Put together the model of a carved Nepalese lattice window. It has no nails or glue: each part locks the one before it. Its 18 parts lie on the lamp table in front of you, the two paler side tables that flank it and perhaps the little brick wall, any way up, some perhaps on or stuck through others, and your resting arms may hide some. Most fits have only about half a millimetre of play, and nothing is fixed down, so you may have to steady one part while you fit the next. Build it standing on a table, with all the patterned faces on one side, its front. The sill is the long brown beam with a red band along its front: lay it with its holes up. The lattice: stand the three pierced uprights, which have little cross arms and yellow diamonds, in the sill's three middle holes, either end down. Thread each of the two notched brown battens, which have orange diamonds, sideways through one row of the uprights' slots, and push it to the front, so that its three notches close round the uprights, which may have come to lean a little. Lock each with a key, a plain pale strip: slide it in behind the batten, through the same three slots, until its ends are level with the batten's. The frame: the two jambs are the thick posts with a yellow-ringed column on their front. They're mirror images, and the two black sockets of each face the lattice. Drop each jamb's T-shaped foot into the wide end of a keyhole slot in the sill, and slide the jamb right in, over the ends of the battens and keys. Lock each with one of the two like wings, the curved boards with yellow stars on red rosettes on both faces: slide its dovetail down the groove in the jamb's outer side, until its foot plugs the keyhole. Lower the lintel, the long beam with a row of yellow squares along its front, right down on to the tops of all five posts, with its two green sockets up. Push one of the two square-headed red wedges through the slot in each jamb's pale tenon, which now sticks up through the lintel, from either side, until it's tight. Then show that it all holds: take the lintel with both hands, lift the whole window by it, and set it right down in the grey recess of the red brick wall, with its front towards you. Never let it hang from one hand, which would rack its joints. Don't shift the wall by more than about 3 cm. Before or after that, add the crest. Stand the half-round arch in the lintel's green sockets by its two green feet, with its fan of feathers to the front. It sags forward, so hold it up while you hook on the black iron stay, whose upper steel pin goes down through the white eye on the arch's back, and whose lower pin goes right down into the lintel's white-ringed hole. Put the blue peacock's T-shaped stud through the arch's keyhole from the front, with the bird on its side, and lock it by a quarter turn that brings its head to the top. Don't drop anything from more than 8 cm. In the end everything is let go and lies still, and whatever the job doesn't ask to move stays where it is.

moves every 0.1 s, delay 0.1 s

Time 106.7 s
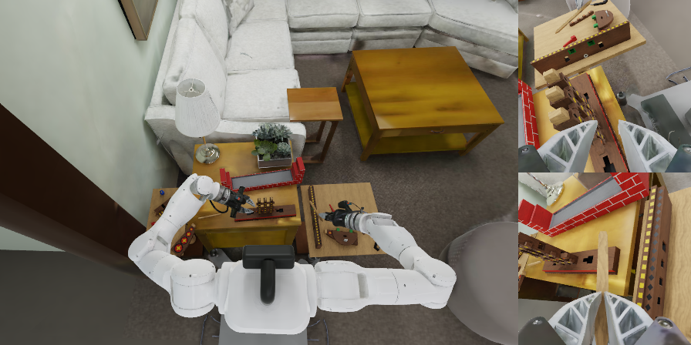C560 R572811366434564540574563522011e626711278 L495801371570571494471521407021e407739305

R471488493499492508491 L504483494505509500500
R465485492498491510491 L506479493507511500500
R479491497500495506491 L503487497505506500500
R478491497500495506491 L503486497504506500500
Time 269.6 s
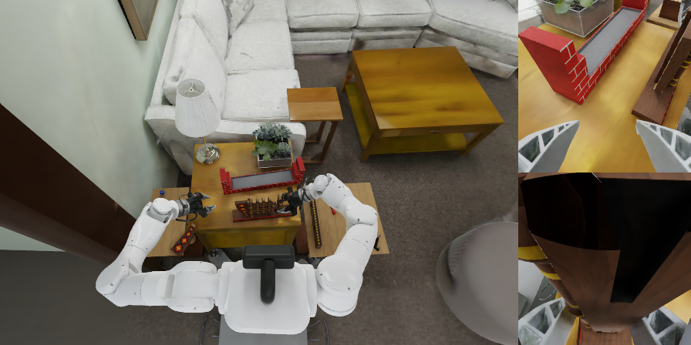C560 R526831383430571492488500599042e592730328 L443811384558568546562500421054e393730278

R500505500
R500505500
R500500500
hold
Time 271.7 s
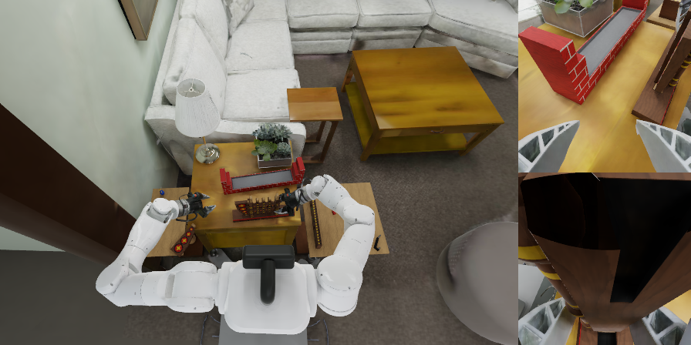C560 R521832383429570492488500599042e590731328 L443811384558568546562500421054e393730278

hold
hold
hold
R500500500500500500514 L491506489497498503517
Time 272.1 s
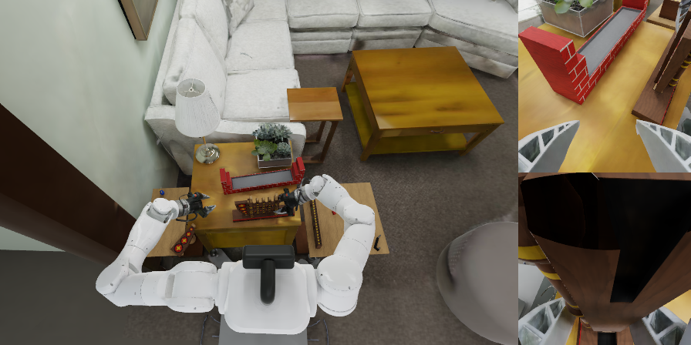C560 R521832383429570492488500599042e590730328 L443811384558568546562500421054e393729277

R500500500500500500508 L482512478494496505517
R500500500500500500506 L479515474493496506509
L479516473493496506500
L479516472493496506500
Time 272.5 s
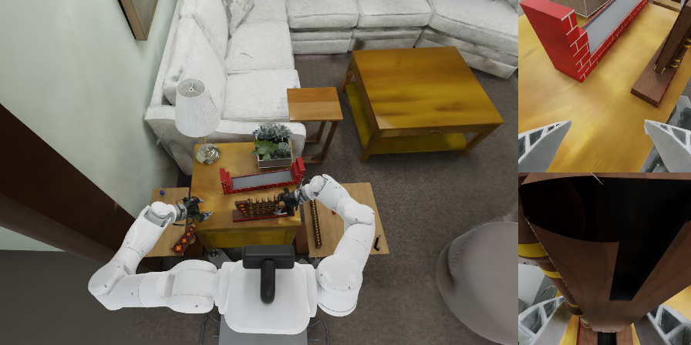C560 R521832383429570492488500599050e590730328 L436815377551574544566499425070e390723275

L479516472493496506500
R504496500 L479516472493496507500
R508492501 L478516471493496507500
R510491502 L480515472493497506500
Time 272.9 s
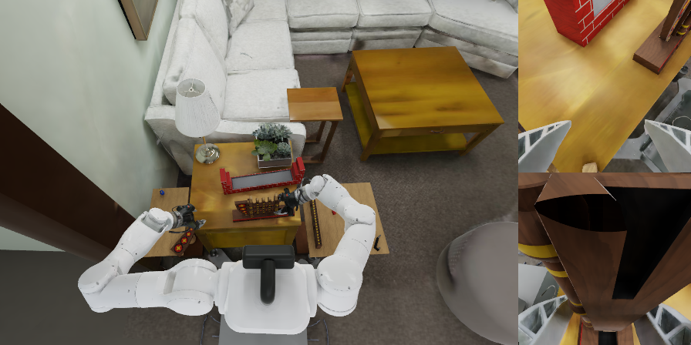C560 R522831382429570492488500599050e591730328 L427821367541582540571499430070e388713274

R516486503500502500500 L479516471493497506500
R521481503 L479516471493496506500
R524480505501503500500 L480516470492496506500
R524484504501508500500 L480516471493496506500
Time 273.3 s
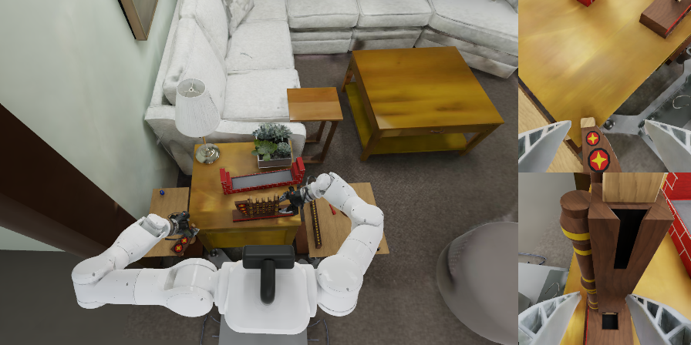C560 R528825382429570492489500599050e597726326 L418826358531588535575500434070e387704276

R524489501500512500500 L478516471493496506500
R525492499500512501500 L479515471493496506500
R525493499500513501500 L479515472493496506500
R526494498500514500500 L479515471492496506500
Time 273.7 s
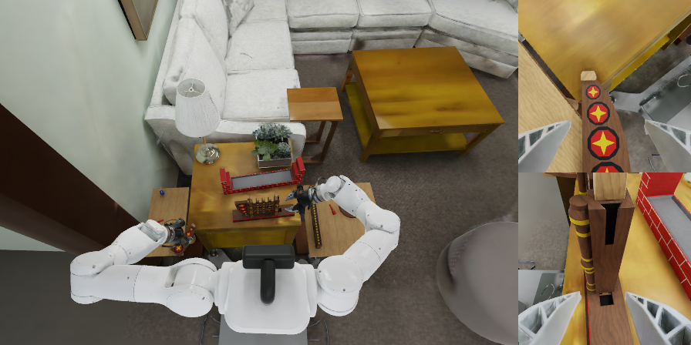C560 R536821383428570504505500600050e606722319 L409832347521593529579501439070e387699279

R525494497500512500500 L479515472493496506500
R529492497500514501500 L487508485496498504500
R533491497500518501500 L495504493
R537491495500519500500
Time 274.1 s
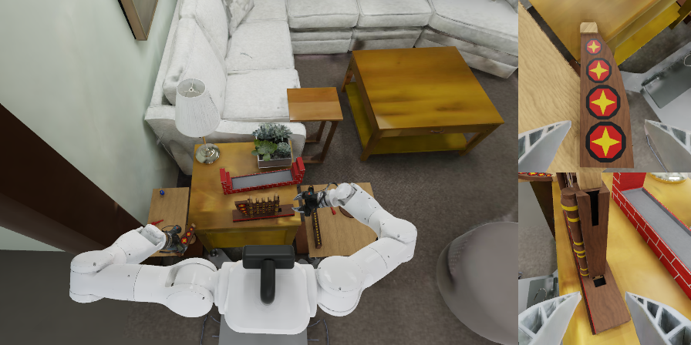C560 R546818383430569518524499597050e615718309 L403836339514596523582502442070e387698279

R537491494500519500500
R524495496500511500500
R521496496500510500500
R520494499500512501500
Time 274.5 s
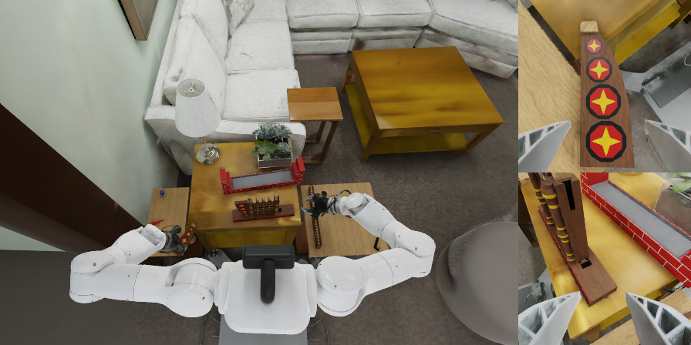C560 R558815381435569533545499589050e622713298 L403836339514596523582502442070e387698279

R522495497500511500500
R514497498500506500500
R511497498500505500500
R511496499500506500500
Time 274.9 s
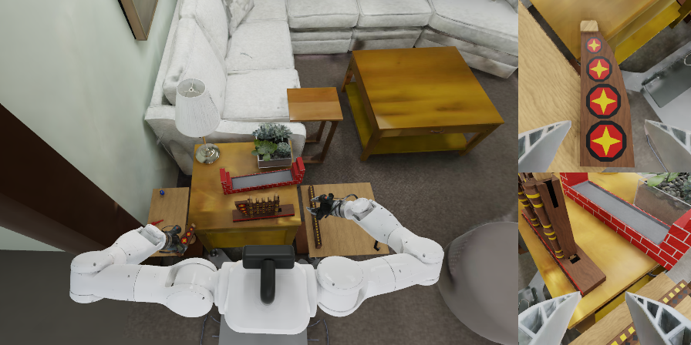C560 R564814381439568541555499583050e624710292 L403836339514596522582502442070e387698279

R511497499500506500500
R509497499500505500500
R507498499500504500500
R506498500500504501500
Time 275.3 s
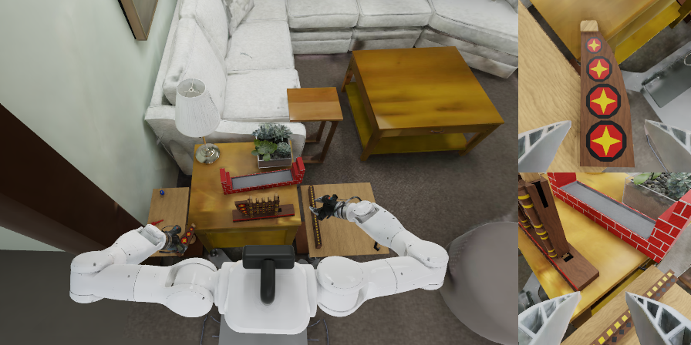C560 R568812380443568545561499579050e625708289 L403836339514596522582502442070e387698279

R506498500500503501500
R506498499500503500500
R506498500500503500500
R503498500
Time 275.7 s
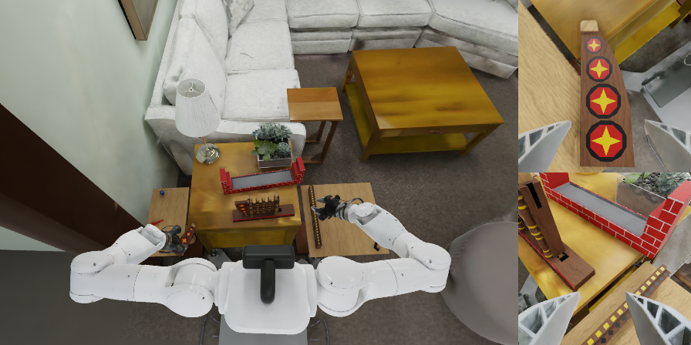C560 R570812380444568547565500576050e626707288 L403836339514596522582502442070e387698279

R502499500
hold
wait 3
L501508503
L501516506500500499500
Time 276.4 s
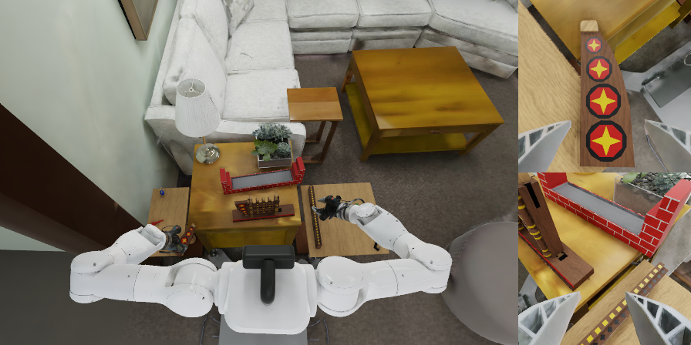C560 R571812380445568548566500576050e626707287 L403837339514597522581502442070e387700278

L504517507
L503514508
L503512508
L503511507
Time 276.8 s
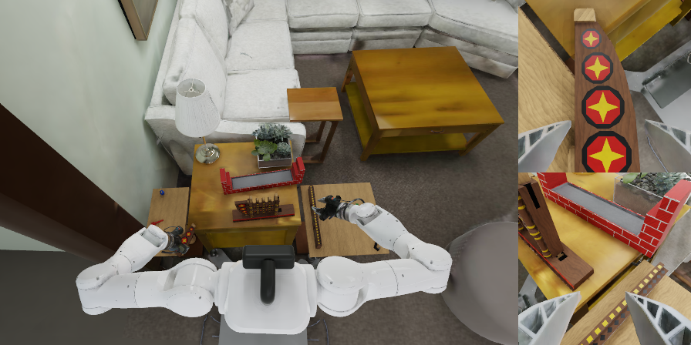C560 R571812380445568548566500575050e626707287 L403844341514597522581501442070e388712272

L503507504501500499460
L502502502500500499460
L500500501500500500460
L500500500500500500460
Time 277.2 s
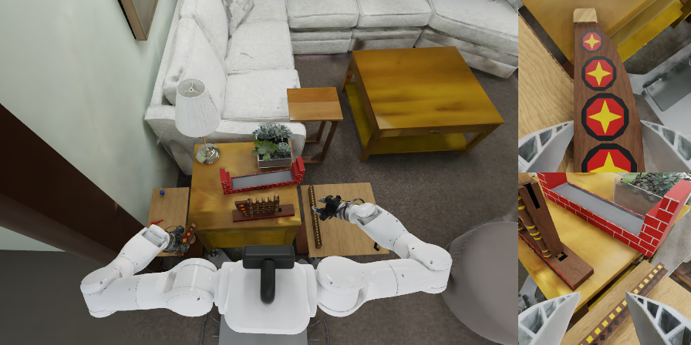C560 R571812380445568548566500575050e626707287 L404846342515596522582500442057e389717271

L500501500500500500460
L501496500
L501491500
L500480500
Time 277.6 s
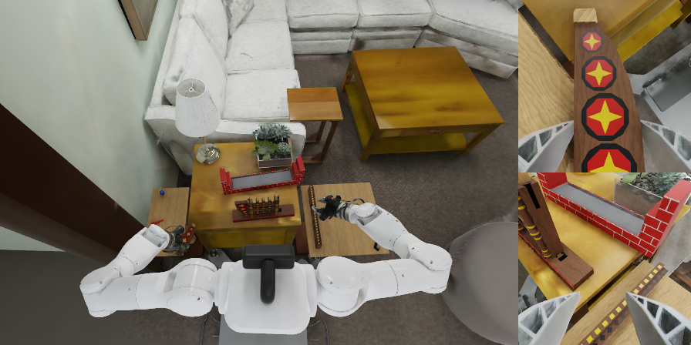C560 R571812380445568548566500575050e626707287 L404845342515596522582500442057e388715272

L500471500
L499481499
L499496496
L501501497
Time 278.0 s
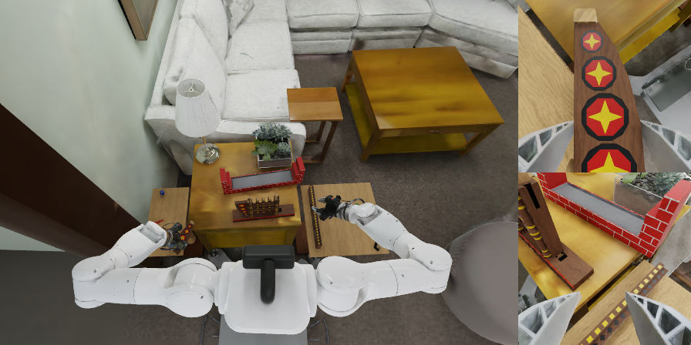C560 R571812380445568548566500575050e626707287 L404837342515596523582501442057e387704276

hold
hold
hold
R489486499506495497477 L516487510499496496490
R478472498511489494477 L532474519498492492490
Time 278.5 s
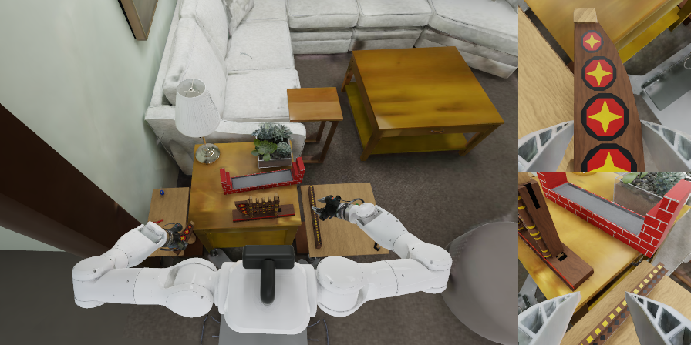C560 R570811380445568548565498576044e626707287 L405837342516596522583499444057e387703276

R472464499513487493488 L539466529500491490490
R474465500513488492500 L538465529500491490490
R474467499512487493500 L537466528500491491490
R474469499513487493500 L538465530500491491490
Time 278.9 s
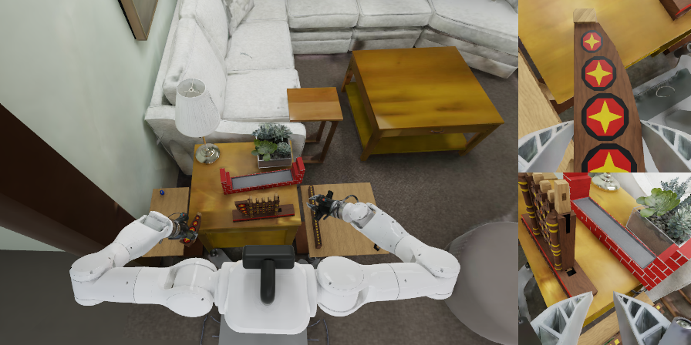C560 R559798379443565550549478585027e627703283 L420825350526594521589486456057e387702277

R478475499511489494500 L535470526500492491490
R480479498509491495500 L530473525501493492490
R483481499509492495500 L527476521500493493490
R482482499509491495500 L528475521501493493490
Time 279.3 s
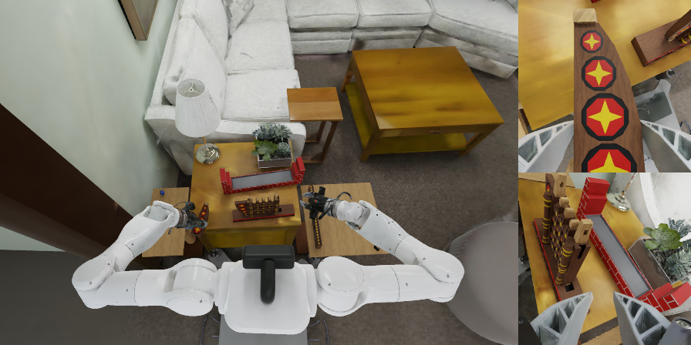C560 R550789378441563550533461586027e627701281 L433814358533592522591475468057e387709275

R483484499508491495500 L528475522501494492490
R482484499508492495500 L527475521500494493490
R482485499509492495500 L527475522501493493490e502510509
R481485499509491495500 L528474521501494493490e501503511
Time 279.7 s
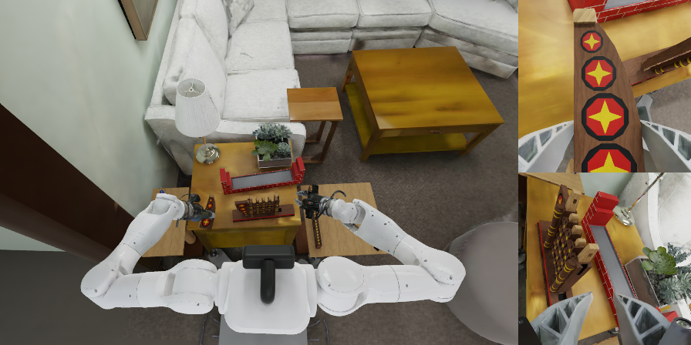C560 R543782378439561551519449584027e627701281 L444806365540588525591465478057e389718275

R481486499508491495500 L523477518500494494490
R480487499508491495500 L526476520500494493490
R480488499509491495500 L527476519500494493490
R480488499509491495500 L528475520500494493490e502502515
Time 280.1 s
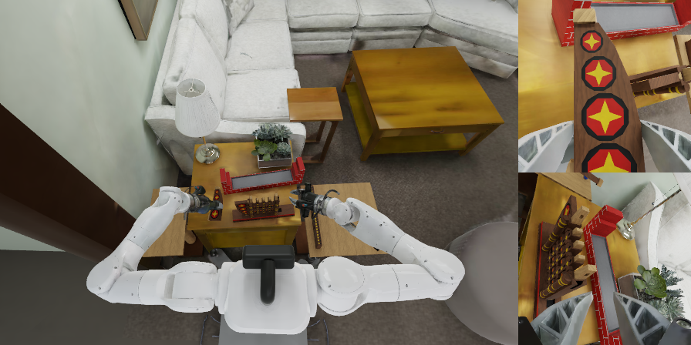C560 R536777377438560550504438579027e627701282 L454797372546585527589456487057e390722279

R480489499508491495500 L527476519500494493490e501498516
R480490498508491495500 L524476519500494494490
R480490498509491496500 L526475519500494494490
R479491498509491495500 L528476518500494494490
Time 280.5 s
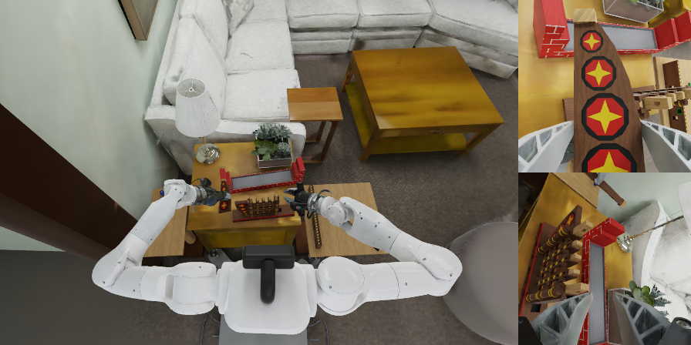C560 R529773377436559550490429570027e627702285 L464788378551580531585447497057e392724285

R479491499508491495500 L528475518500494493490
R479491498508490496500 L527476517500494493490e505504516
R480492499509490495500 L527476518500494493490e506503517
R480494498509491495500 L527476517500494494490
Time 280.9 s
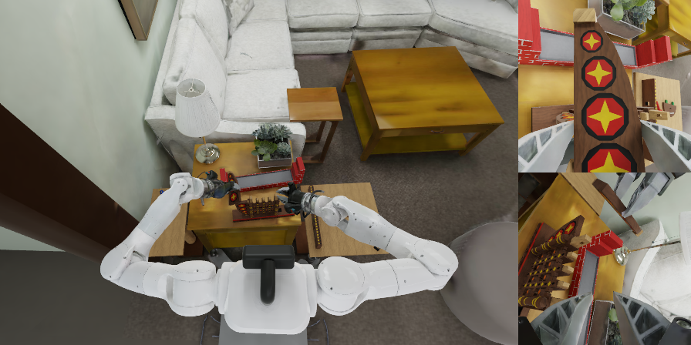C560 R522770376434558548476423559027e626703289 L475779385555576535579440506057e395728291

R479493498508491495500 L527476518500494493490
R476495498510489494500 L517485510500497496490
R472494498512487493500 L506494504
R469496496512486493500 L501498501
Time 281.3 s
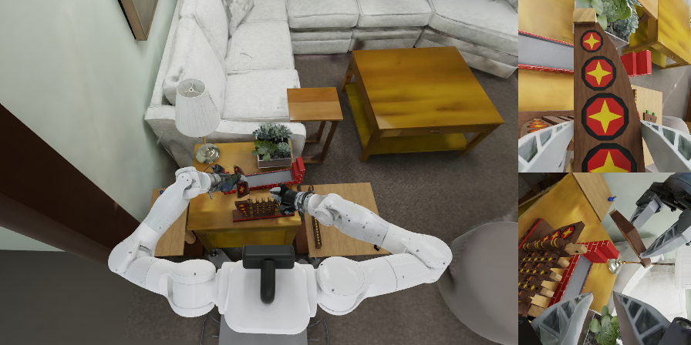C560 R514768376432557547461419543027e624705294 L483773390558573538575435512057e397730296

R469498495512486493500e491513520
R470500496512486493500e490514520
R470504495512487493500
R472505495511488494500
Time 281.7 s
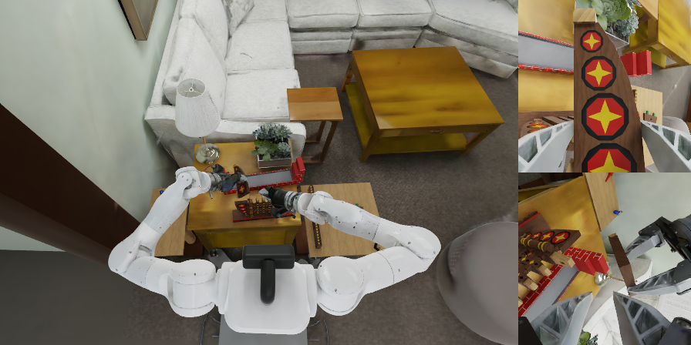C560 R502767375430556544446418519027e621709302 L483772390557573538575435512057e397730296

R475504495509489495500
R481503498507492495500
R489502499504496497500
R490502499503496498500
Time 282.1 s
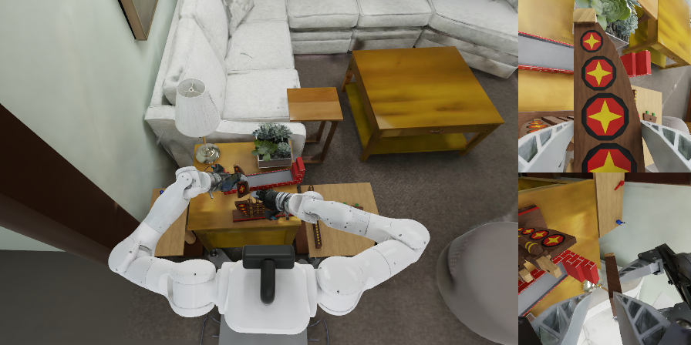C560 R494768374429556542439421502027e617712308 L483772390558572538575435512057e397730297

R491503499504495498500
R491503499504496498500
R492503499503497498500
R493503499502497498500
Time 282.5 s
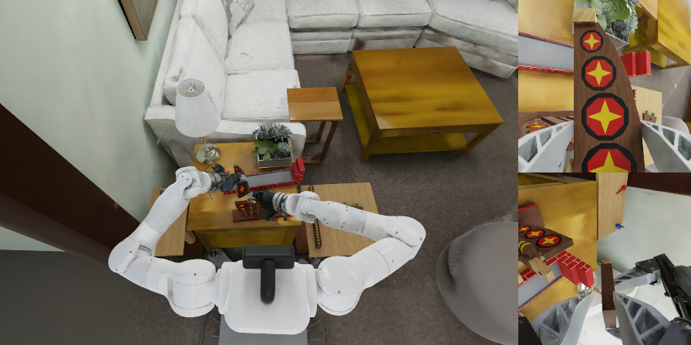C560 R491769374428556541437423494027e616713311 L483772390558572538575435512057e397730297

R494502500502497498500
R494502500503497498500
R494502500503497498500
R496503499
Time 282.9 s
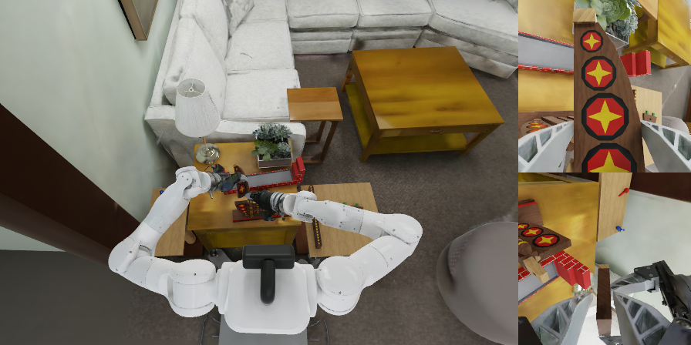C560 R489769374428557540435425489027e614713313 L483772390558572538575435512057e397730297

R498502500
hold
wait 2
R495506503
R490509506500498500500
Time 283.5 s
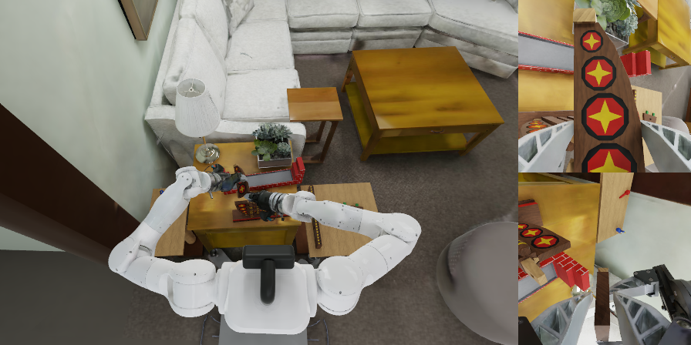C560 R488770374428557539435425488027e613714314 L483772390558572538575435512057e397730297

R490508503
R492506503
R492506502
R493505502
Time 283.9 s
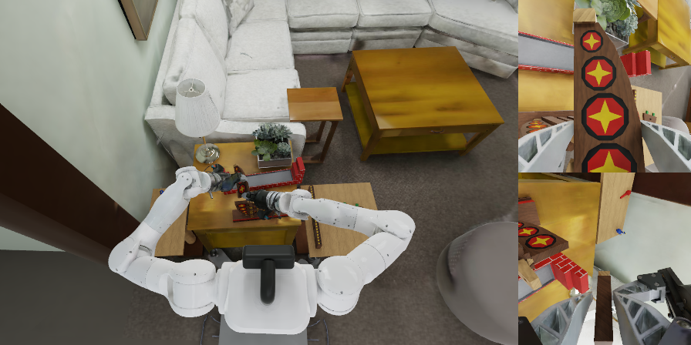C560 R485773376427557538435425487027e611715317 L483772390558572538575435512057e397730297

R495504500
R495503501
R495504501
R495504501
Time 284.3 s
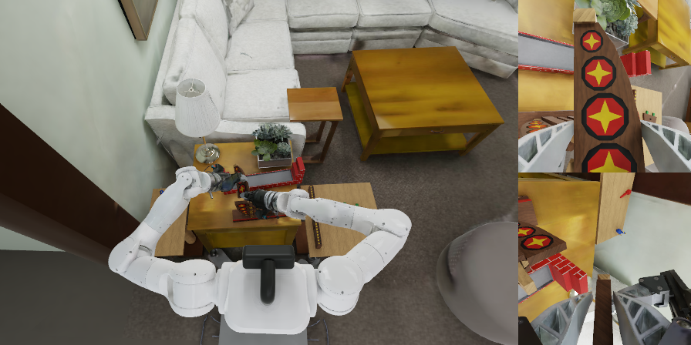C560 R483774377427557538435425486027e609716318 L483772390558572538575435512057e397730297

R496504501
R496504501
R497502501500500500473
R499501499500499500473
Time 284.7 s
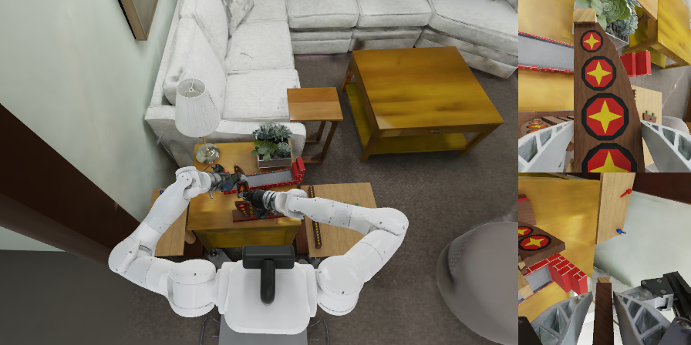C560 R481775377427557538435425486020e608717319 L483772390558572538575435512057e397730297

R500501500500500500487
R500501500500500500487
R500501500500500500487
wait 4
L500500500500500500514
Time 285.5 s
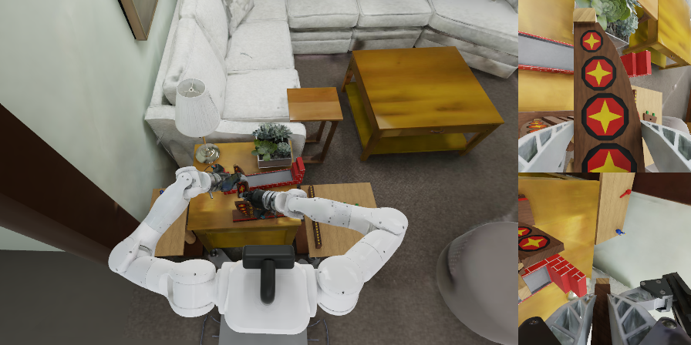C560 R481775377427556538435425486014e608717320 L483772390557573538575435512057e397730297

L500500500500500500513
L500500500500500499511
hold
L498501500
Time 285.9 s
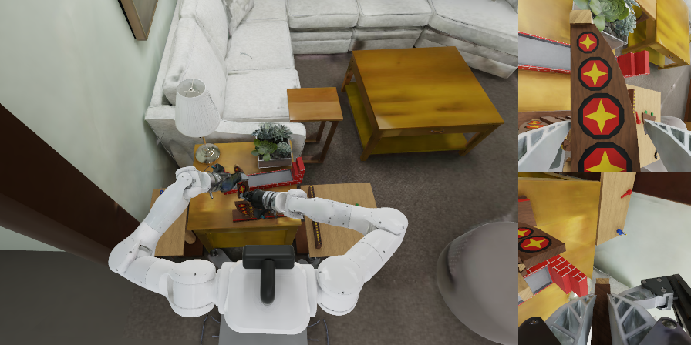C560 R481776377427557538435425486014e608717320 L483772390558572538574434511069e397730296

L498501500
L498501500
hold
hold
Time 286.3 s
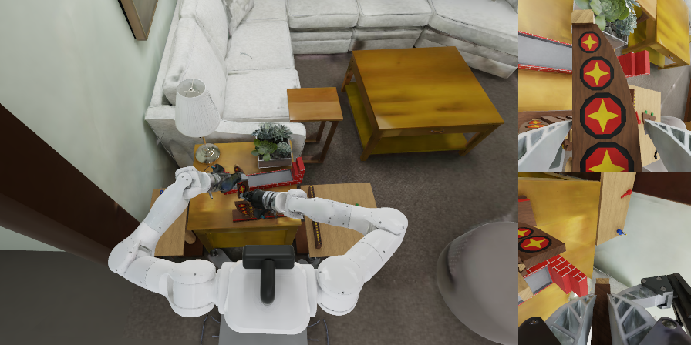C560 R481776377427557538435425486014e608717320 L483772390558572538574434512069e397729296

L493493496
L487485492
L479478496503503503500
L474477500506506504500
L482484504505503503500
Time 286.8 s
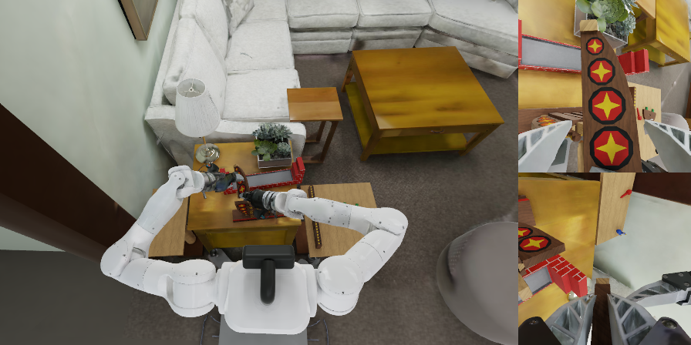C560 R481776377427557538435425486014e608717320 L477766388558572537576435508069e394725294

R502496500493503501490 L483495514507505505500
R504491500485506502490 L483500522510511507500
R509489503484507503490 L481503524512512507500
R513490505484507503490 L482506521512512507500e500495505
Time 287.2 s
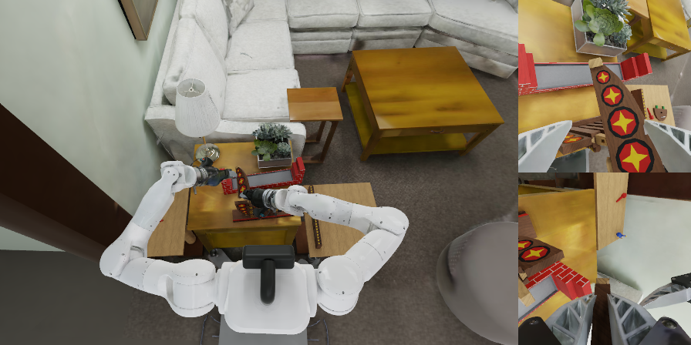C560 R482773376427560533437423501014e608716320 L469764394557572540581442490069e394724294

R519494507484507502490 L482513513511512507500e494483500
R522493508484508502490 L478518509511513509500
R526495509484508503490 L479523503511513508500
R528496508484508503490 L481528499511512507500
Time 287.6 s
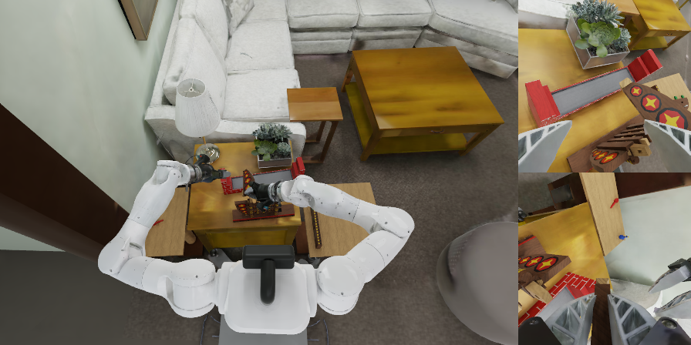C560 R488770377427564525441423526014e610714318 L461769400557571542582456464069e393722294

R530498510484508502490 L481534493509511507500e493487489
R529498509485507502490 L482536490509511508500e494487490
R522499508491506501490 L485525492506508506500
R520500507492505501490 L489525490505507504500
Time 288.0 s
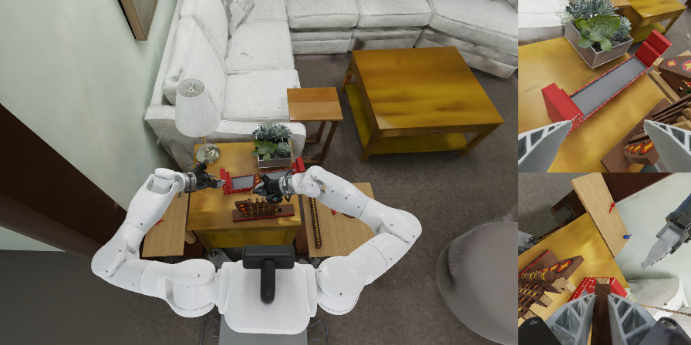C560 R498769379427566517448429547014e613711315 L454781398557570544578471445069e391718290

R521501505489505502490 L487530489507508505500
R524501508489506502490 L486535484506508506500
R523502507490506502490 L487534483506507505500
R523502507490505502490 L488535482506507505500
